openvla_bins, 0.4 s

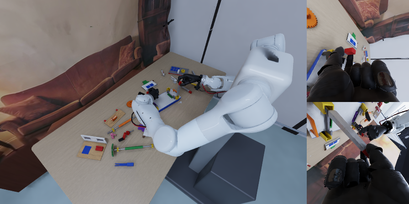R 188 -130 998, -80 45 -40, 60 60 -54, 11, tips 13 -138 184, 9 -158 186, -6 -136 119, 4 -135 105, 26 -135 103. L -39 -53 1028, -45 7 89, 79 -45 43, 24, tips 17 135 191, 19 170 187, -2 143 106, 14 142 90, 39 133 86. Camera 843, 0 -67 -75

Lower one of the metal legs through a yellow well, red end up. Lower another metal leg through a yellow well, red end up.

129 128 129 128 131 126 0 128 128 128 128 128 128 128 128 128 128 128 128 128 128 128 128 128 129 128 128 128 76 128 128 128 128 128 128 128 128 128 128 128 128 128 128 128
